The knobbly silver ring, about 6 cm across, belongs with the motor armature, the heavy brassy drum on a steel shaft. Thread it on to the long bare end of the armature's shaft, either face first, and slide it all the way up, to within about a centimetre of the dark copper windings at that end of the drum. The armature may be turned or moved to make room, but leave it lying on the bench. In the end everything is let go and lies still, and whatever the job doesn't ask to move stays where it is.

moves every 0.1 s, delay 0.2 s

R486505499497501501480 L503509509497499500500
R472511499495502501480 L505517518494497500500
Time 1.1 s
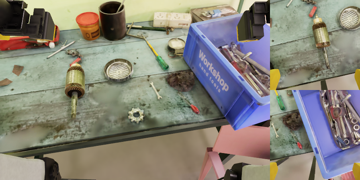C552 R573565336500588547600502497094 L437566342502589546600501494094

R469512498494503501490 L506521521493496499500
R470513497493507501500 L504522522493494499500
R470513497493509501500 L504521521493494500500
R468515498492509501500 L504521521493494500500
R468517499492510501500 L504522522494494500500
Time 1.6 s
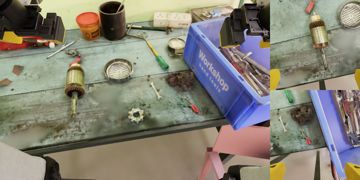C552 R561569335497592540600503499074 L439574348502593537600500495094

R468518499492510501500 L503521522495493500500
R468518498492510501500 L504520520495493500500
R468518498491510501500 L503523518494493500500
R467519499491510501500 L503524518495493500500
R468519499492510501500 L503523517495494500500
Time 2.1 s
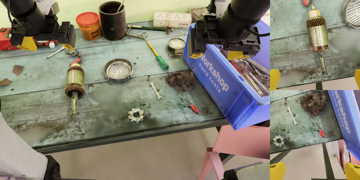C552 R545577334497596528600505495074 L441586354501597524600499500094

R468519499492510501500 L503526515494494500500
R467520499491510502500 L503529513494494500500
R467521500491509502500 L502529512494494500500
R466522499490509503500 L502531509493494500500
R464521499490509504500 L502533508492494500500
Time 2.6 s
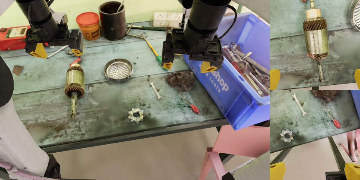C552 R531586333498599514599503487074 L442597360500599514600499506094

R464521500491508505500 L502533506492494500500
R463522501490508505500 L502533505493494500500
R463523502490508506500 L501533504493495500500
R463523502490508506500 L501533503493495501500
R464524503490508507500 L501523502496496501500
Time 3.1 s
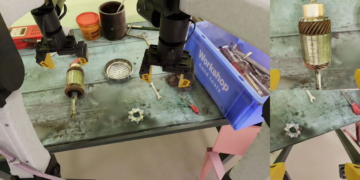C552 R520597331499600499598501480074 L443609362501600504599499511094

R465525503489508507500 L501512502498497501500
R467525503489508507500 L501503502
R469528503488508507500 L501501503
R472527503488507507500 L501501503
R475526503489507507500 L501501503
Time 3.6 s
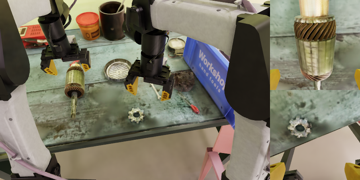C552 R508612330495598479595498470074 L443617362501600497599500514094

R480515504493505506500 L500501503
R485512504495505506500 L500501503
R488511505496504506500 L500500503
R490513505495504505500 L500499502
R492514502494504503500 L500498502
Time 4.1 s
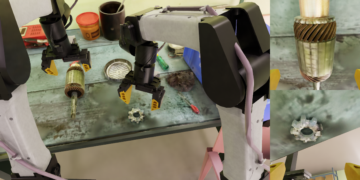C552 R502622329489593466593498464074 L443617362500600497599500515094

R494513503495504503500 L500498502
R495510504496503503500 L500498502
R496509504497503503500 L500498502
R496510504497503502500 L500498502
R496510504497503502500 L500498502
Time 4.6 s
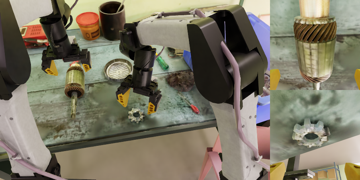C552 R500626329486591460593498462074 L443618362500600497599501515094

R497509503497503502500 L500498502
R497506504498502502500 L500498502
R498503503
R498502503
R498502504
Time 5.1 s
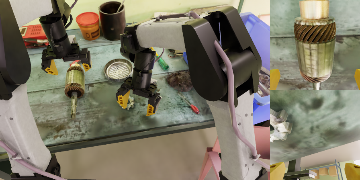C552 R500629329484589458592498461074 L443617362500600497599501515094

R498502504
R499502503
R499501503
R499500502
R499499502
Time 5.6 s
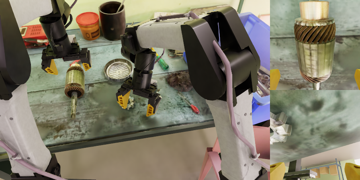C552 R500630329483589457592498460074 L443617363500600498599501515094

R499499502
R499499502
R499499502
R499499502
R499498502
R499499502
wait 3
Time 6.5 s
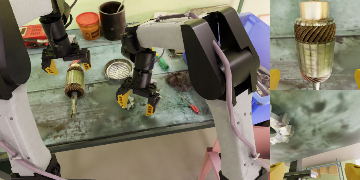C552 R499630330483589457592498460074 L443617363500600498599501515094

R493499511500505500500 L499509499
R486498522500510500500 L498517499
R482500529500517500500 L498525496
R483501526498520499500 L498530489496500500500
R488501516497517499500 L498525488495499500500
R491507511497514499500 L498523489496499500500
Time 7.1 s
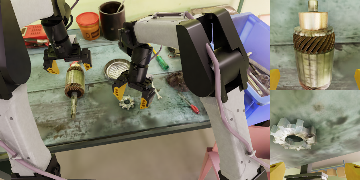C552 R495630337478590461589501454074 L443619365500600502599500515094

R493511508498511499500 L498522490497500500500
R494513507498510499500 L498523489496500500500
R496509503498507499500 L498519488495500500500
R498508501498505499500 L498517489496500500500
R500508499498503499500 L498516490496500500500
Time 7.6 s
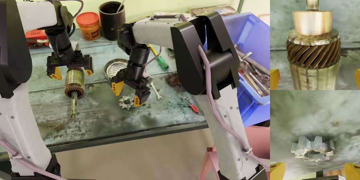C552 R491633343473589464579500439074 L443627365500600501599500515094

R500510498 L498517490496499500500
R501511497 L498517490496499500500
R502512496 L498517489496500500500
R502513495 L498516489497500500500
R503511494497501498500 L499514489497500500500
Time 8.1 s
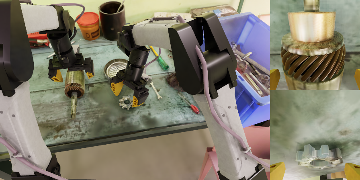C552 R490635344471589465577500437074 L443630365500600501599500515094

R504510492497501498500 L499511488496500500500
R505508491497501498500 L498509489496500500500
R505507491496501498500 L498509489496499500500
R505505491497501498500 L498509489496499500500
R504505492497501498500 L498508490497500500500
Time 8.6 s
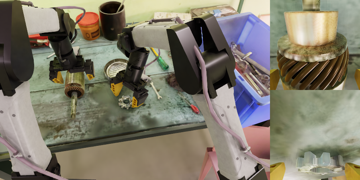C552 R489637345471590466577501436074 L443632365500600501599500515094

R503504494497501498500 L499506492
R502501497 L499504495
R501501498 L499501498
R501501498
R501501498
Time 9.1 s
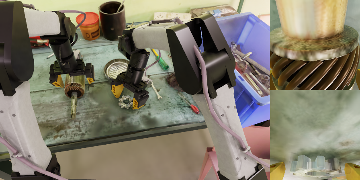C552 R490638343471589465576499436074 L443634362500600498599501515094

R501501498
R501501498
R501501499
R501501499
hold
R501501499
hold
R501501499500499500460 L500498501500499500460
R501501499500499500460 L500498501500499500460
R501501500501499500460 L500498501500500500460
R501501500501499500460 L501498501500500499460
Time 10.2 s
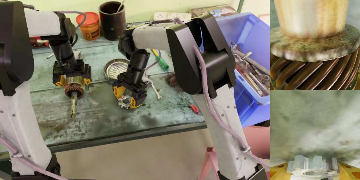C552 R490638343471589464576499435056 L443634362499600498599501515072

R501501500500499499460 L501498501500500499460
L501498501500500499460
hold
L500498502
L500498502
L500498503
L500499503
L500499503
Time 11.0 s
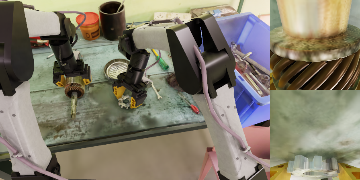C552 R490638343471589464576499435056 L443634362499600498599501515070

L500499503
L500499503
L500499503
L500499503
L500499502
L500499502
L500499501
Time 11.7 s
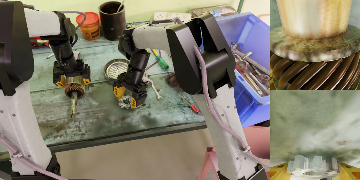C552 R490638343471589464577498436056 L443634362499600498599501515070

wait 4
R499490500504498500490 L500499501501496500490
R498480499507496500490 L500499501501492500490
R498475498512492499490 L500499501500486500490
R497470497518487499490 L500499501500480500490
R495467494521484500490 L500499501501476500490
R493464492522483503490 L500499501501474501490
R491463491523483504490 L499499500501472501490
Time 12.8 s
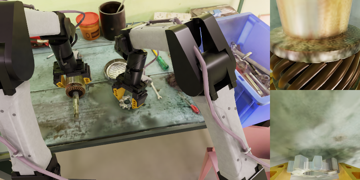C552 R491638342478592467580498440056 L443634362500600497598501521070

R490465490522482504490 L499499500501471501490
R490468488521482503490 L499499500501472501490
R490470487521482503490 L498499500501473501490
R493473490515487504490 L498499500501480501490
R494474491514488504490 L498499499501483501490
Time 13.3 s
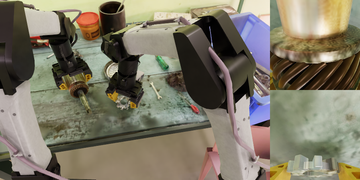C552 R489633339487599491593509463056 L443634362501600497587501550070

R493475493514489505490 L498499499501485501490
R492476490514488505490 L498499499501486502490
R491475489514488505490 L498499498501487502490
R491475490514488505490 L498499498501489501490
R492476490514488504490 L498499498500490502490
